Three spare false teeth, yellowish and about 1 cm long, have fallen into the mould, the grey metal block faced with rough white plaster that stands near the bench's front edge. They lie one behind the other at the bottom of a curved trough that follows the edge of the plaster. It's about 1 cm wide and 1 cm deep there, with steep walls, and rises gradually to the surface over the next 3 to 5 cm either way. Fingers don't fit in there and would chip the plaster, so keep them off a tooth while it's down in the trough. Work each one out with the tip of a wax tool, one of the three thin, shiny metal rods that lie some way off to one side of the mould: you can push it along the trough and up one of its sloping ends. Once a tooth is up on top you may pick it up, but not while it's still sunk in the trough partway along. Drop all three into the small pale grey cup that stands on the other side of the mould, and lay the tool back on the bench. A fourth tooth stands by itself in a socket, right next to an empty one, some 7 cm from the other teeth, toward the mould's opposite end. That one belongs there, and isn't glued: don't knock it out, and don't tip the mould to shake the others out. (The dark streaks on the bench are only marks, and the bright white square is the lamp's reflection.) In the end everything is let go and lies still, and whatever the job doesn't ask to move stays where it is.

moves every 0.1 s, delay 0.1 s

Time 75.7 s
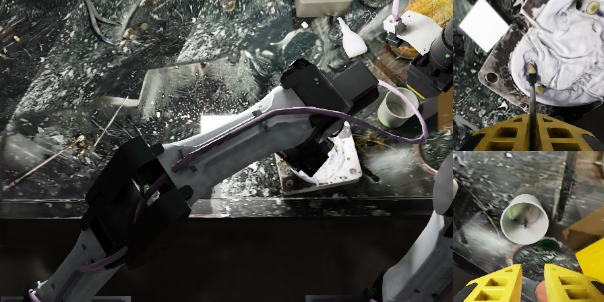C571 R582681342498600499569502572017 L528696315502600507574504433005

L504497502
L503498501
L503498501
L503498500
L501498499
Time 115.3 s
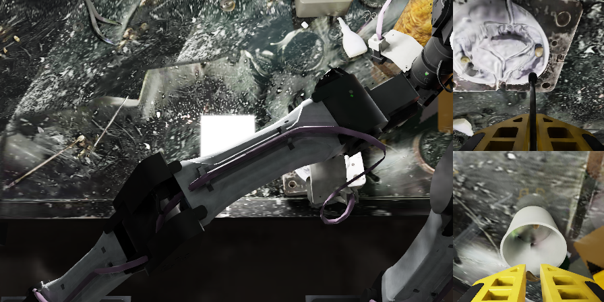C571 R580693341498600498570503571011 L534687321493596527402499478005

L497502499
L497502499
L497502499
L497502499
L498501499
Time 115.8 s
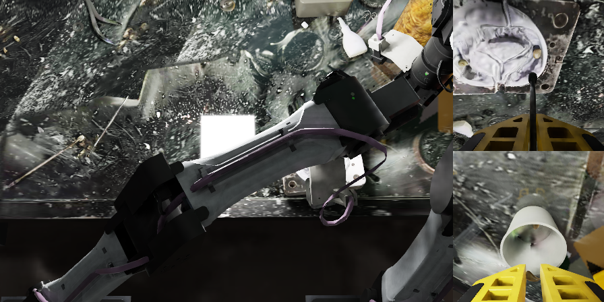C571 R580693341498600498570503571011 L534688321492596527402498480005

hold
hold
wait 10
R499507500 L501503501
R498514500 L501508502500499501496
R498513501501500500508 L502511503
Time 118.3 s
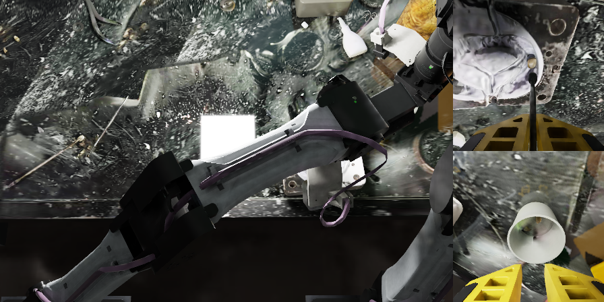C571 R579689341497600496569505572017 L533692321488596526402494480005

R507481502 L505507503
R507481502 L505508503
R507481503 L504507502
R507483503503500499500 L503504502
R506485503503500499500 L502503502
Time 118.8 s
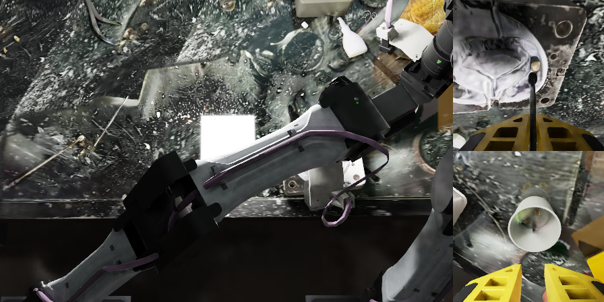C571 R580685341497600496569506572017 L534693321488596526402494479005

R505489503 L501503502
R505490503503500499500 L501502502
R505490504503500499500
R505490505503500499500
R504491504503500499500
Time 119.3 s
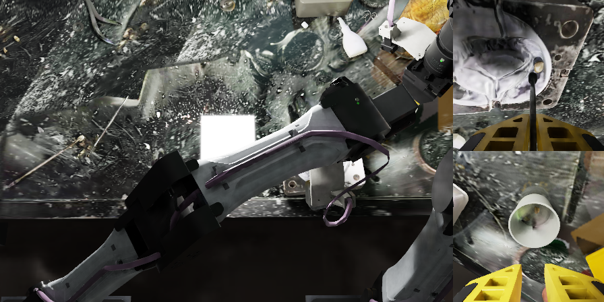C571 R581683341497600496569505572017 L534694322488596527402494479005

R502495502
R501498500
R501498500
R501498500
R500498500
R500498500
R500498500
R500498500
R500498500
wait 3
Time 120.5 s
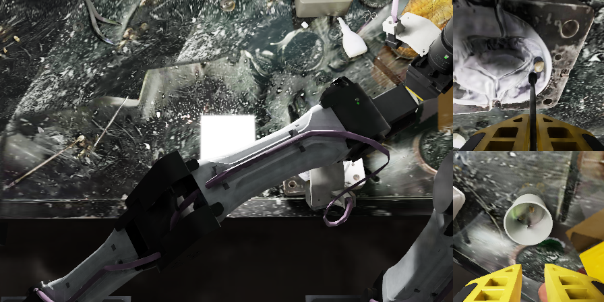C571 R582681342497600498569504572017 L534694322488596527402494479005

hold
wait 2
L499499498499500501496
L497499497498500502496
L496499496497500502496
L496499495497500501496
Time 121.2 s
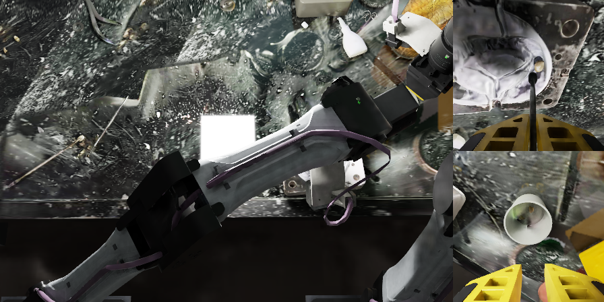C571 R582681342497600498569503572017 L535694322488596527403493479005

L496499493496500501496
L496499492496500501496
L495499492496499501496
L495499491495498501496
L495499490495494500496
L495499489495490499496
L496500490496485497496
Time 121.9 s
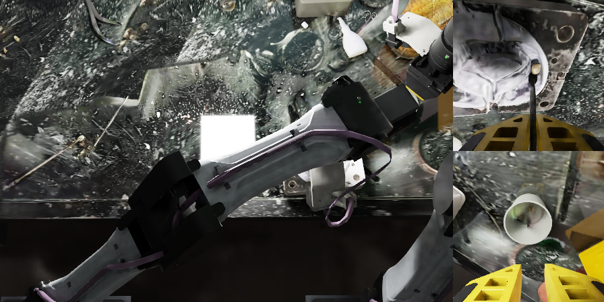C571 R582681342497600498569503572017 L534694321487596524403493476005

L497499491497482496496
L498499491497480495496
L498499490497479495496
L499500491497484496496
L500499492497490497496
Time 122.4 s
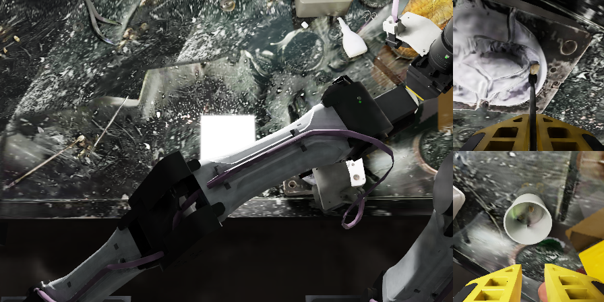C571 R582681342497600498569503572017 L533694319486596522410496457005

L500499493497495498496
L500499494497497498496
L500499494497498498496
L500499494497499498496
L500500494497499499496
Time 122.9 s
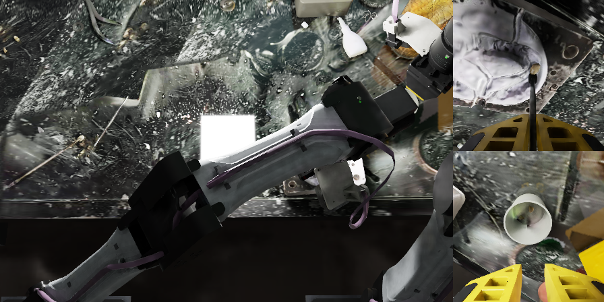C571 R582681342497600498569503572017 L532694319485597521413498451005

L500499494497500499496
L500500495497500499496
L500500495497500499496
L500500496497500499496
L500499496
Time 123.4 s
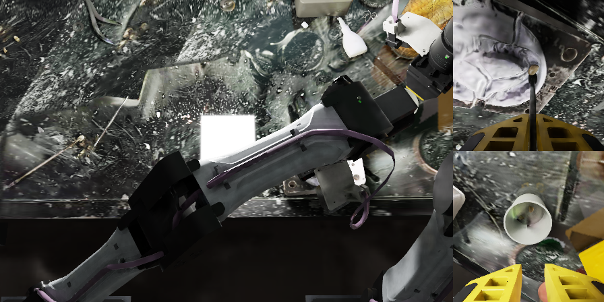C571 R582681342497600498569503572018 L532694318486597520413498450005

L500499497
L500499498
hold
hold
hold
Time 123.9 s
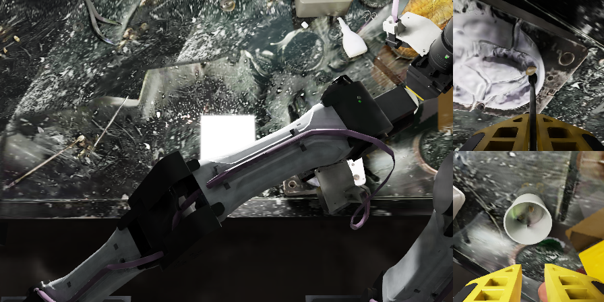C571 R582681342497600498569503572018 L532694317486597518413497450005

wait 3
L500498500501497500496
L499497500502493500496
L499497499502490499496
L498497499501488499496
L499497499501488498496
L499497499501487498496
L499497498501487498496
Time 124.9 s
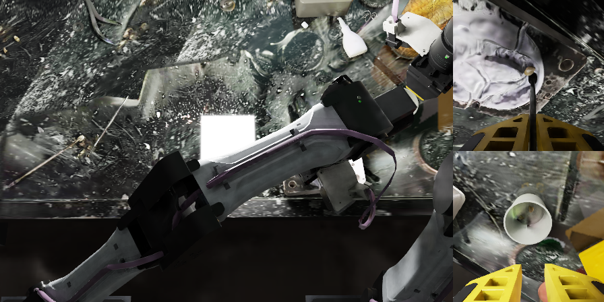C571 R582681342497600498569503572018 L532694316486598517420499441005

L499497497500486498496
L500498496500483497496
L500498496500481497496
L500498496500485497496
L500498497500490498496
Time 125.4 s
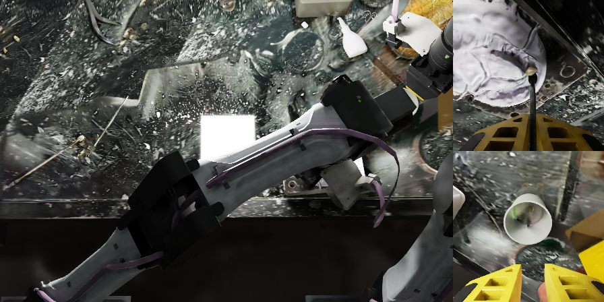C571 R582681342497600498569503572018 L531694316486598515431502427005

L501498498500495499496
L501498498
L501498498
L501498498
L501498498
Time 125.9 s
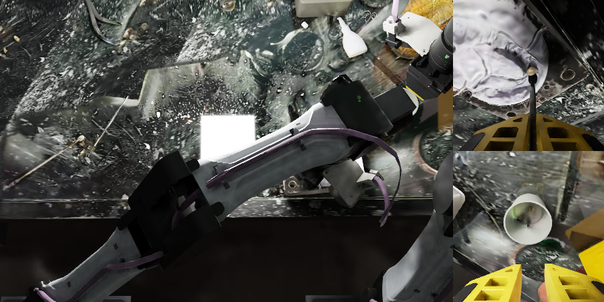C571 R582681342497600498569503572018 L531694315486598515436503423005

L501498499
L501498499
L501498499
hold
hold
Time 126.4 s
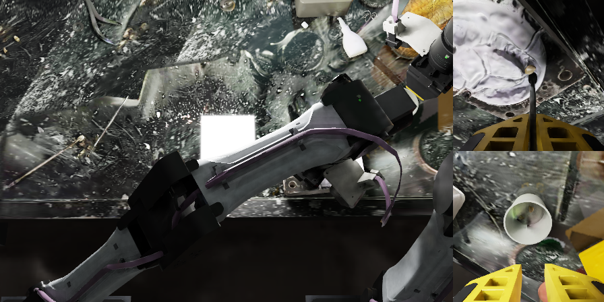C571 R582681342497600498569503572018 L531694315487598513437502423005

hold
L499500503
L498500503
L498500503
L499500501501493499496
L500499499500486498496
L501499497500481497496
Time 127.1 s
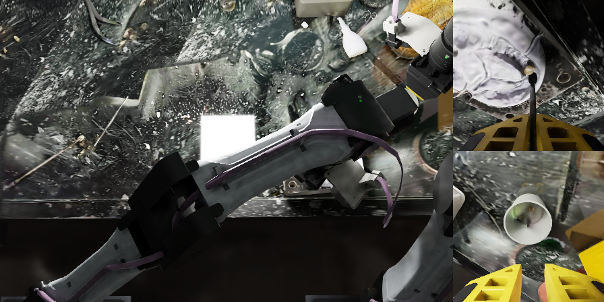C571 R582681342497600498569503572018 L532694314487598513437502422005

L501499497500478496496
L502501497500476496496
L502501497500475496496
L502501497500476496496
L502501498500478496496
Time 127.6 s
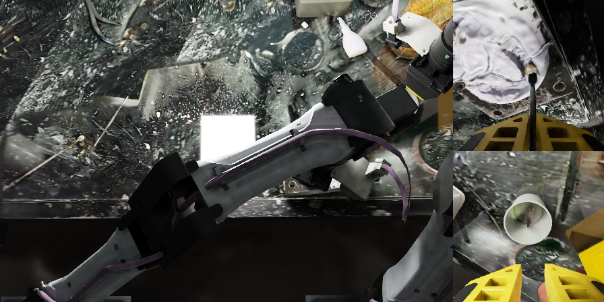C571 R582681342497600498569503572018 L532694312488599510460505409005

L503501498500479496496
L503501499500479497496
L502500500500485497496
L502500501500490498496
L501502502501494499496
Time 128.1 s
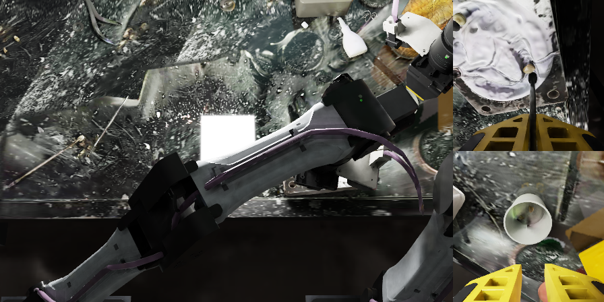C571 R582681342497600498569503572018 L532693310490599508481506402005

L501502503501496499496
L501502503
L501502503
L501502503
L501502503
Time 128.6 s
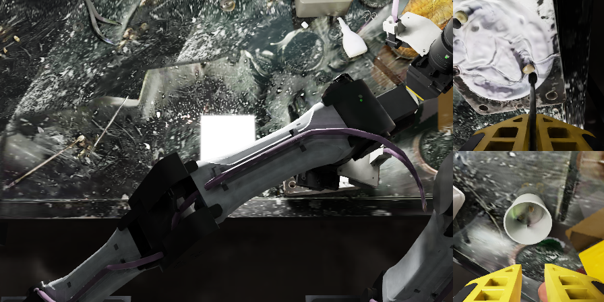C571 R582681342497600498569503572018 L532693310490599507484506401005

L500501502
hold
hold
hold
hold
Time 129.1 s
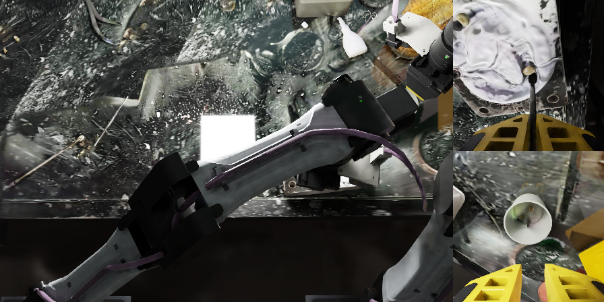C571 R582681342497600498569503572018 L533694310490599508485506401005

hold
L503497501501498499496
L505496502501496497496
L505496503501496497496
L507496503501497496496
L508496502501499496496
L510496502501501495496
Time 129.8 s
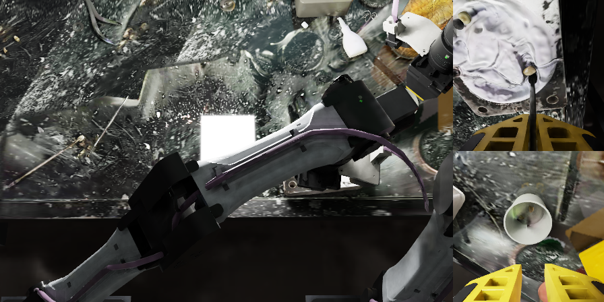C571 R582681342497600498569503572018 L533694310490599507487506401005

L511496503501501495496
L511495503501502495496
L511495503501503495496
L512495503501504494496
L512495504501505494496
L512495503501506494496
L512496503501507495496
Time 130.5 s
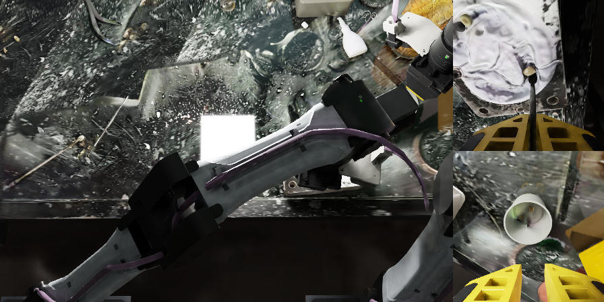C571 R582681342497600498569503572018 L533694310491599508486506401005

L512496503501506495496
L512496503501505494496
L512496503500504494496
L512496503500503494496
L512496502500503494496
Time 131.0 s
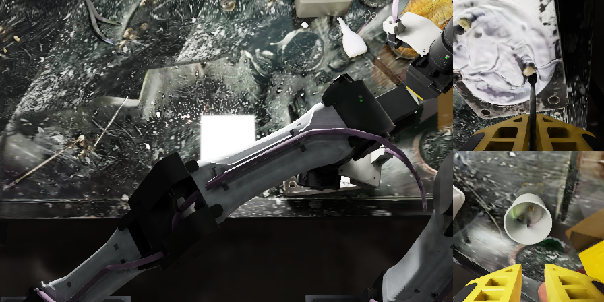C571 R582681342497600498569503572018 L533694311491599508483506402005

L511496502500502495496
L508497501501501496496
L502498501
L496501499
L494501499
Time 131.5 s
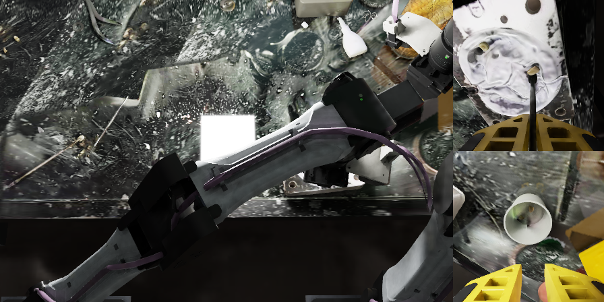C571 R582681342497600498569503572018 L538693312499600509481509402005

L494501498
L495501498
L495500499
L496500500
L497500500
L498500500
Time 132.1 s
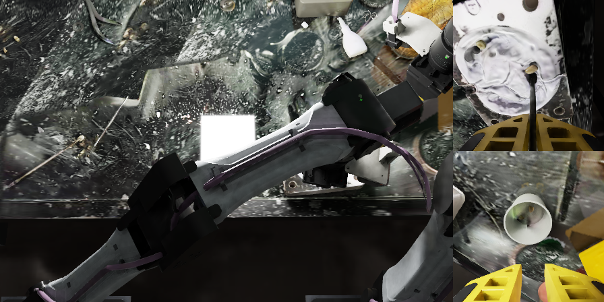C571 R582681342497600498569503572018 L537693311498600509481508402005

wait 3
L502497501500501499496
L505495501500502498496
L506494501501503497496
L507494501501503497496
L507494502501503496496
L508493502501502496496
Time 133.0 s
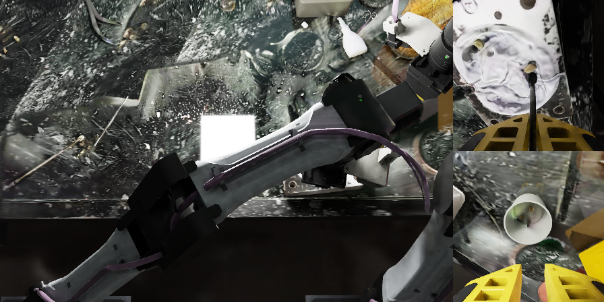C571 R582681342497600498569503572018 L537693311498600508480508402005

L507494502501501496496
L507494501500501497496
L506495501500500497496
L506495501500501497496
L505497500
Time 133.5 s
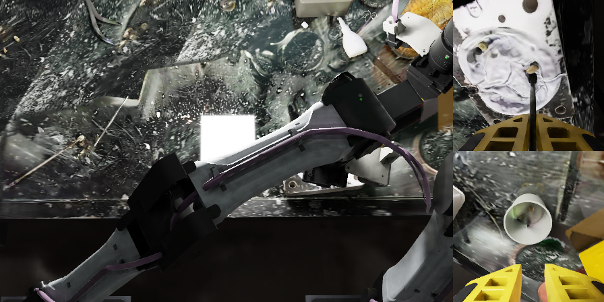C571 R582681342497600498569503572018 L537693312499600509479509403005

L505498500
L505498500
L504498500
L502501499
L501503499
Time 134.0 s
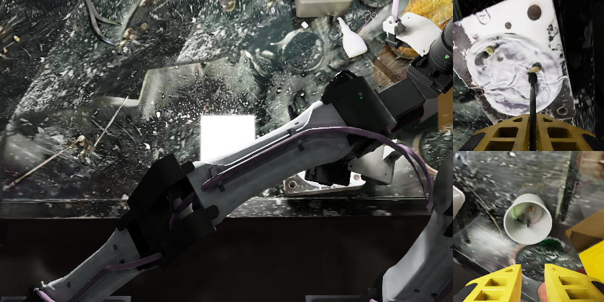C571 R582681342497600498569503572018 L539691312501600510479510403005

L500503499
L500503500
L500503500
L500503500
L499503500
L499503500
L499503500
L499503500
L499503500
L499503500
L499503500
L500503499
L500503499
L499502500
L499502500
L499502500
L500502499
L497501499
L495500499500500502496
L493500498499500503496
L492500497499500504496
L493500498500500504496
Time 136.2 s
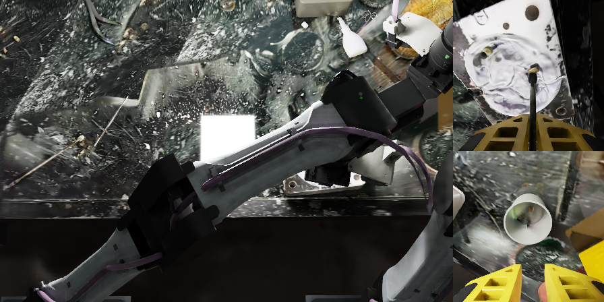C571 R582681342497600498569503572018 L538692312501600509479509403005

L496500499
L497499501
L498497502
L499496502
L499496502
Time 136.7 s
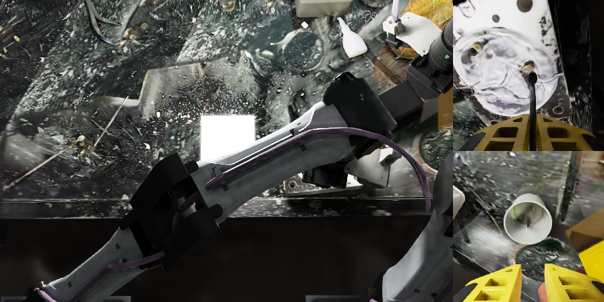C571 R582681342497600498569503572018 L537693311498600507478507403005

L499496501
L499496501
L499496502
L499496502
L499496501
L499496501
L500496500
L500496500
L500496500
L501496500
L501496500
